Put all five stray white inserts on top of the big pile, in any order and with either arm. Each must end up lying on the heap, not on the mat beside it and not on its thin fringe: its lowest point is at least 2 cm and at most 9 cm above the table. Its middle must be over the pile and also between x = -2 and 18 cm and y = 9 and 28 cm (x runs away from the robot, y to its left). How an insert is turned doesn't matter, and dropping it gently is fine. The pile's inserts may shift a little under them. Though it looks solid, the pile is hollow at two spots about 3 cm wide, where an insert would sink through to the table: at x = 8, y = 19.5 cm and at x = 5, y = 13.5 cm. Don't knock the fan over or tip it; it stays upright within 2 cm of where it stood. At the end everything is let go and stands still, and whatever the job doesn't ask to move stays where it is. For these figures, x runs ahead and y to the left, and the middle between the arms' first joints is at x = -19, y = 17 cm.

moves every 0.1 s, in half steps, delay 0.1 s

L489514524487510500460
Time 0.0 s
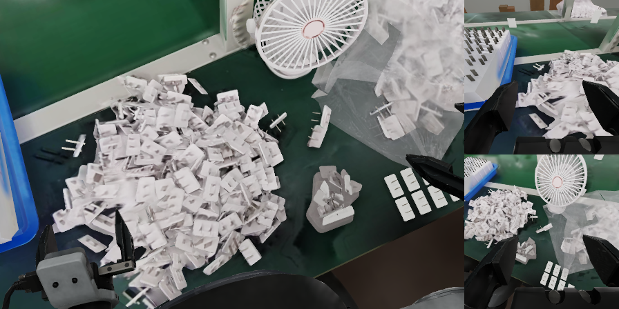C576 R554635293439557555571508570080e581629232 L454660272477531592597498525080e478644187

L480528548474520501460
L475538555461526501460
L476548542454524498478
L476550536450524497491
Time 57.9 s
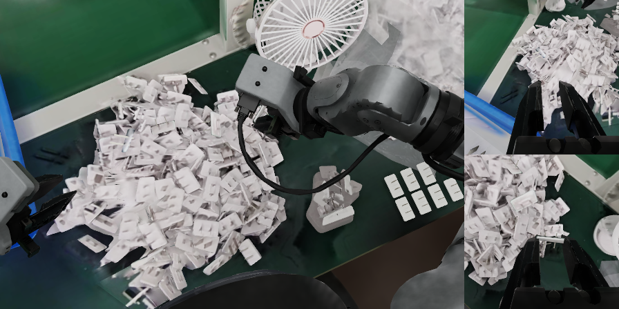C576 R507666308450585519537501593026e567618279 L450656281554562557572500431021e434628210

R482488496501478498500
R482488498501478498500
R477488498500478500500
R474486497500474500500
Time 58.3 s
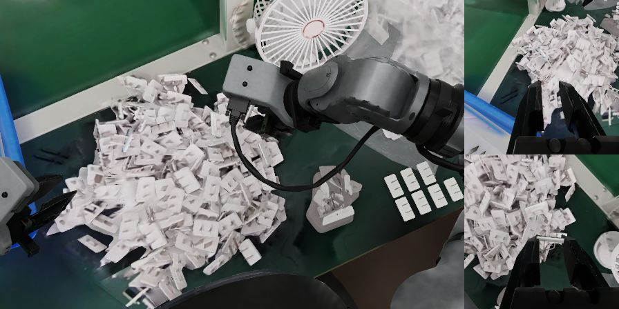C576 R503663307448585511524501597026e564615282 L450656281554562557572500431021e434628210

R478490496500478500500
R477492498501478498500
R474492497501476498500
R469492497500474500500
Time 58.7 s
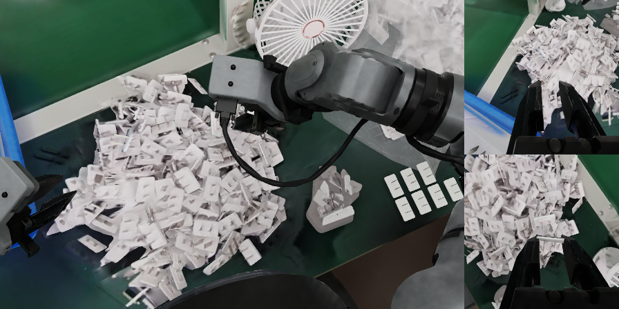C576 R498661305447585504509502600026e561613284 L450656281554562557572500431021e434628210

R475494497500478500500
R475500499500478500500
R473504499503474499500
R473506499503476499500
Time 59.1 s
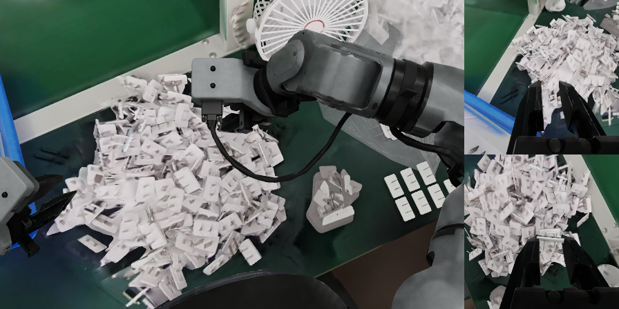C576 R493660304447584495495502600026e557612286 L450656281554562557572500431021e434628210

R478514501503476499500
R480520501502474501500
R484522503502476501500
R490520505503480499500
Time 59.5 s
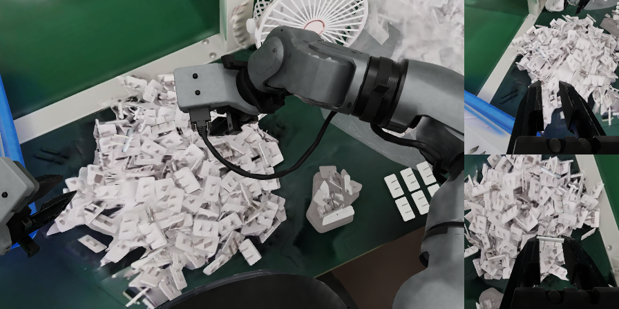C576 R490663303448584487480503598026e553613287 L450656281554562557572500431021e434628210

R494518504503482499500
R496518505503488499500
R496518505504494501500
R499514504
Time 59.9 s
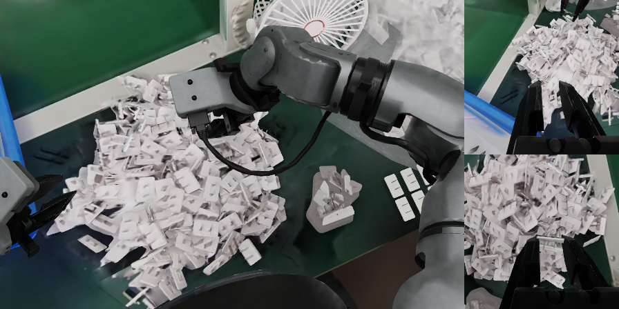C576 R489666303449584484473502596026e550614287 L450656281554562557572500431021e434628210

R499512504
R499506504503500499514
R499504504501500498509
R499502504501500498505
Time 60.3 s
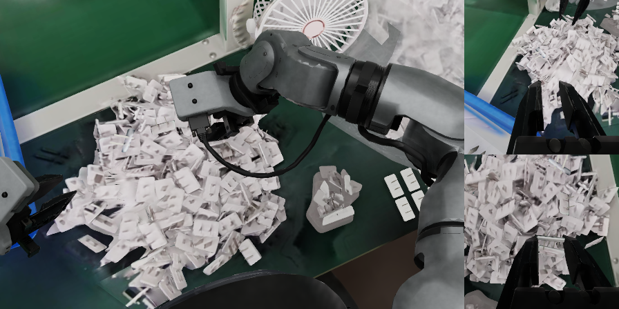C576 R489668303449584484473502596035e550615287 L450656281554562557572500431021e434628210

R499500504
R499498504
R500498504
hold
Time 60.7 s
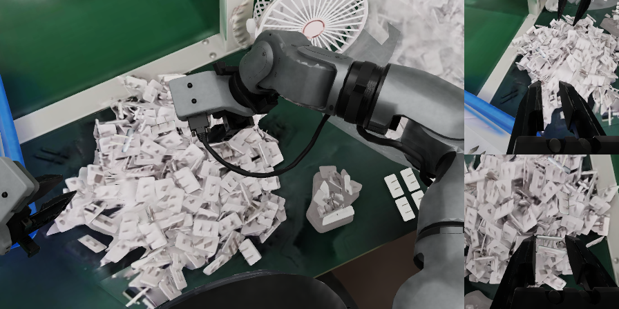C576 R489668303449585484473502596035e550615287 L450656281554562557572500431021e434628210

hold
R499488502
R500476500
R500466500
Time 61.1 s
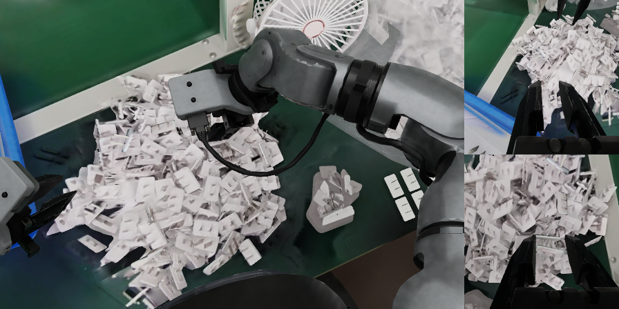C576 R489667304450585485472501596035e550614288 L450656281554562557572500431021e434628210

R499466497
R498466493499500502513
R502466488499500502513
R503464486497500501508
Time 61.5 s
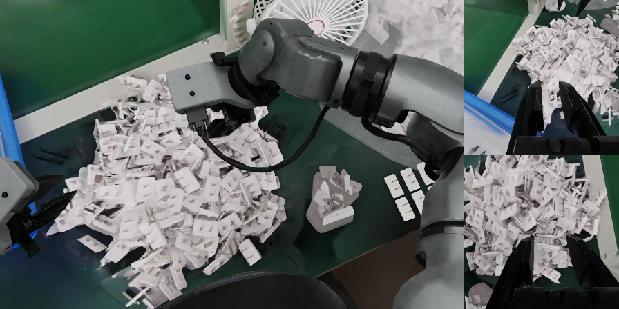C576 R489661303450585485472500596046e551611288 L450656281554562557572500431021e434628210

R501464485
R500472487
R501482492
R500492496
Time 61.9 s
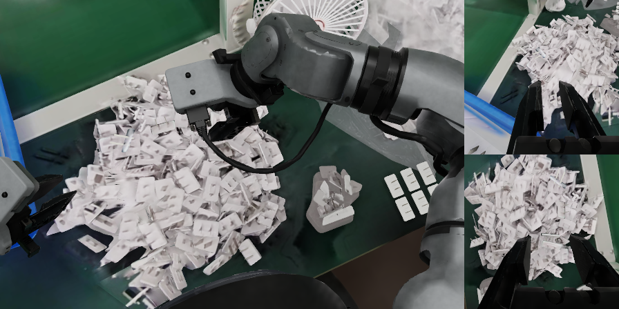C576 R490657301450585484472501596047e552609288 L450656281554562557572500431021e434628210

R498494499
R498496499
hold
hold
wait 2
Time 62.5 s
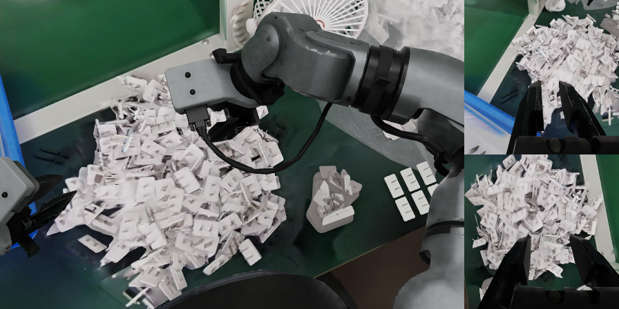C576 R489656301450585484472501596047e552609288 L450656281554562557572500431021e434628210

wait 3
R503504497e505502498
R509510488e513508494
R516520474e523516489
R523526460499498502500e533522485
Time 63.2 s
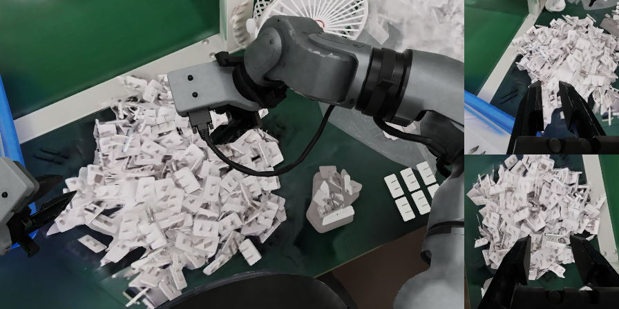C576 R491658299450585483472503596047e555610287 L450656281554562557572500431021e434628210

R530528447e542524479
R534528436499496502500e546524474
R536526426e548522469
R538522420501494503500e549520465
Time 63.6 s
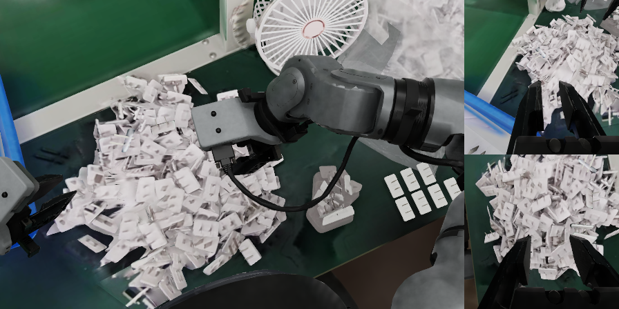C576 R498664289450585482472504596047e562614283 L450656281554562557572500431021e434628210

R541516417503492503500e551516461
R539508416504492501500e548510462
R536504420504492501500e542506462
R532500424504492501500e536502466
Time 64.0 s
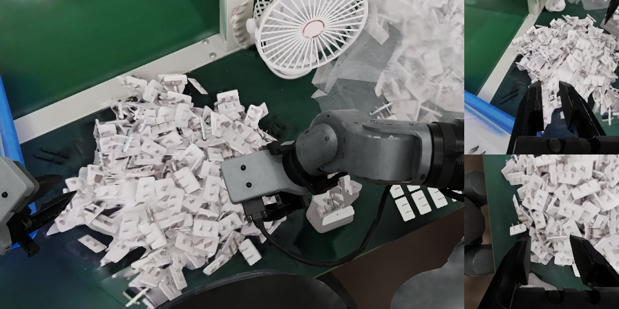C576 R506666275450585481469503595047e571616276 L450656281554562557572500431021e434628210

R529498432504492501500e531500469
R522496446504494501500e524498477
R514498462e514500484
R506500477e507500492
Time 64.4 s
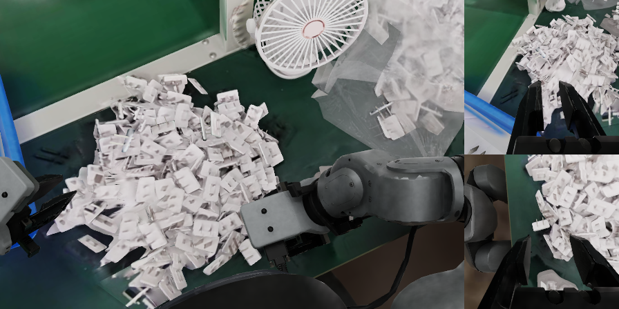C576 R510665266450585482466500594047e575616272 L450656281554562557572500431021e434628210

R504504484
R504506489
R504506489
R504506489
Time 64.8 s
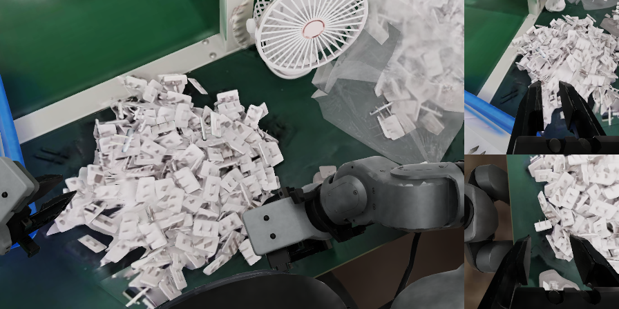C576 R510665266449585483466499594047e576616272 L450656281554562557572500431021e434628210

R504506489
R503504491
R503502492
R501502496
hold
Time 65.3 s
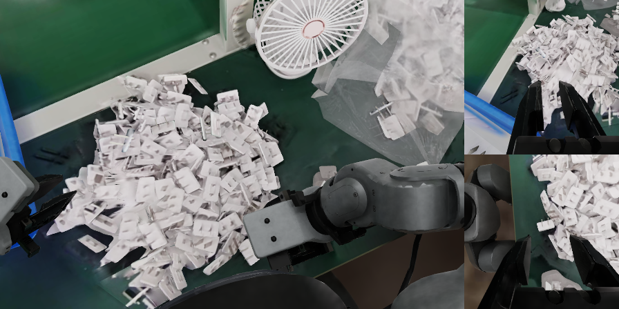C576 R510665265450585481466501594047e576616272 L450656281554562557572500431021e434628210

hold
hold
hold
R496510499
R492522497
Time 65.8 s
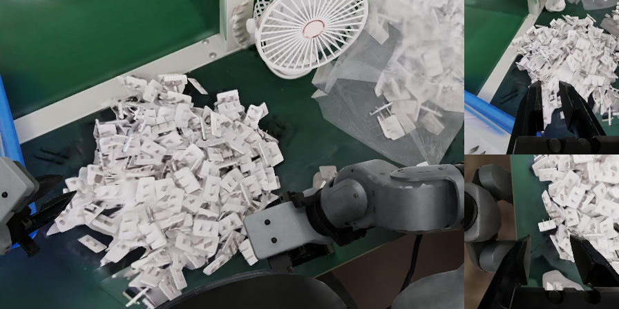C576 R510666264450585481466501594047e575617271 L450656281554562557572500431021e434628210

R490532498
R492534499
R492530499
R490526498
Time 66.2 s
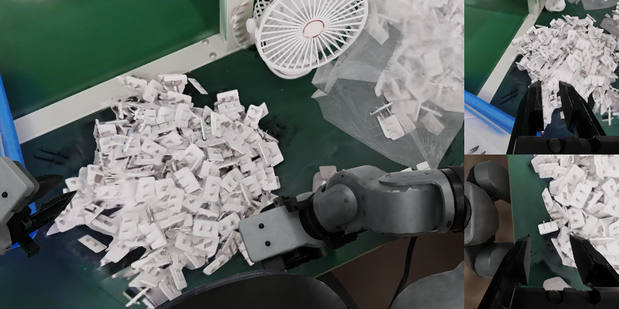C576 R508671264450585481466502594047e574620271 L450656281554562557572500431021e434628210

R492524499
R494516498
R496514499
R492514497e493502506
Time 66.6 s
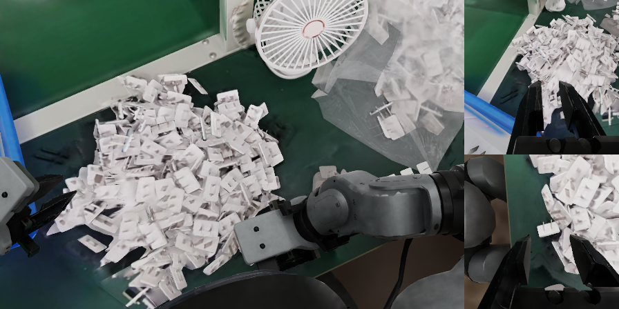C576 R508674263451585481466502594047e573622271 L450656281554562557572500431021e434628210

R492516497e491502507
R493514495
R494514493
R492512497
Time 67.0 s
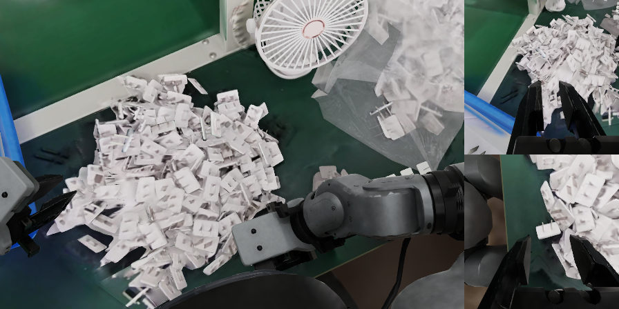C576 R507677263451585481466502594047e572623272 L450656281554562557572500431021e434628210

R492510499
R492508499
R492508497
R494508498
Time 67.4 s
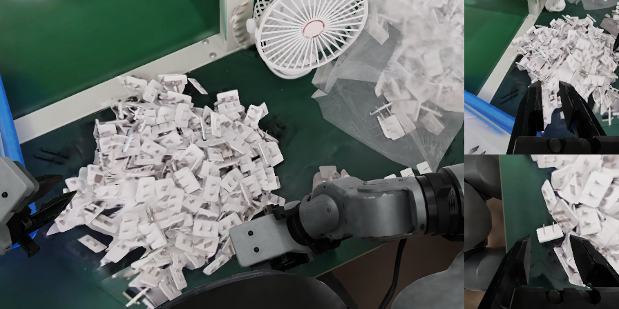C576 R506679263451585481466502594047e571624272 L450656281554562557572500431021e434628210

R494508498
R494508498
R494508498
R494508498
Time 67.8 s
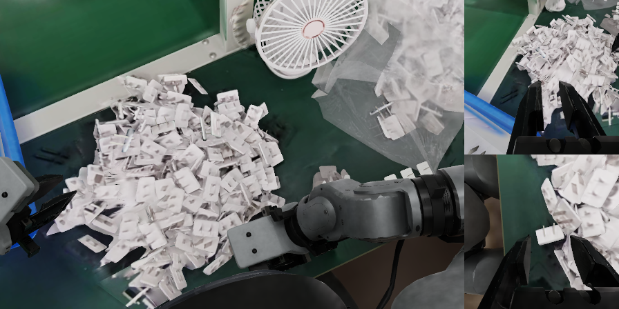C576 R506681263451585481466501594047e570625272 L450656281554562557572500431021e434628210

R492506497
R492506497
R494508498
R496506499
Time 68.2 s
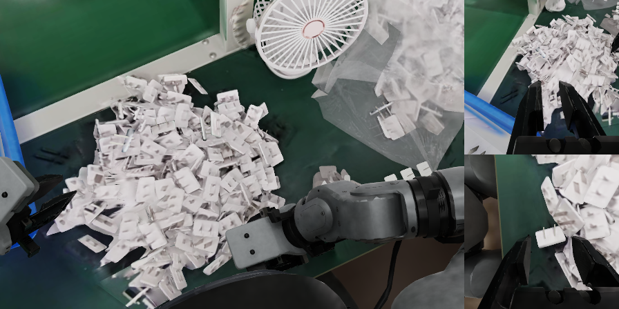C576 R505682262451585481466501594047e570626271 L450656281554562557572500431021e434628210

R496502499
R494498498
R494498498
R496498499
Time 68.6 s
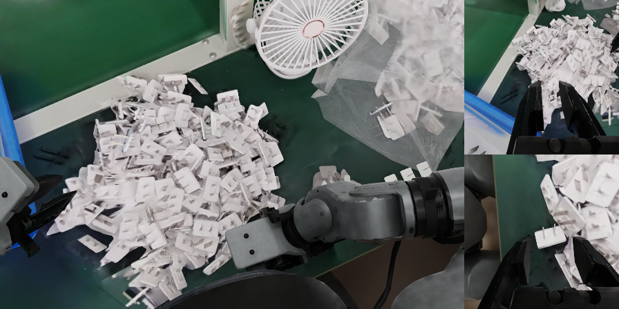C576 R505683262451585481466501594047e570626271 L450656281554562557572500431021e434628210

hold
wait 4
R498498499500498500494
R498498499500498500494
R501500498500500500488
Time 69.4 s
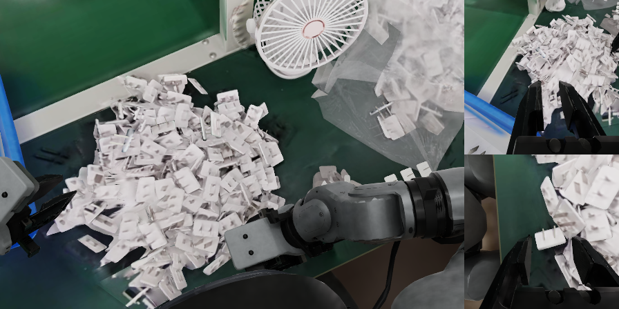C576 R505683263450585481466501594042e570626271 L450656281554562557572500431021e434628210

R501500498498500499488
R501500498498500499488
R500500500500500500488
R501500503500500500488
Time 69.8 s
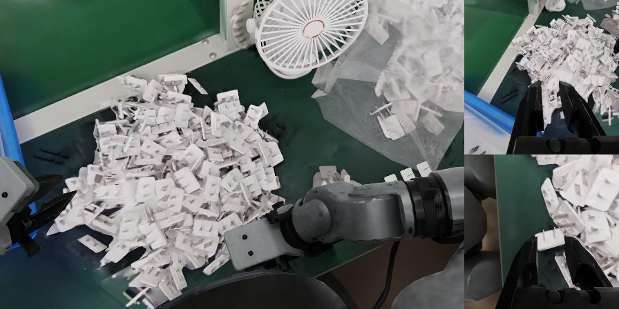C576 R505683262450585481465501594028e569626272 L450656281554562557572500431021e434628210

R500500500500500500488
R500500500500500500494
R500500500500500500494
R502488501500500500494
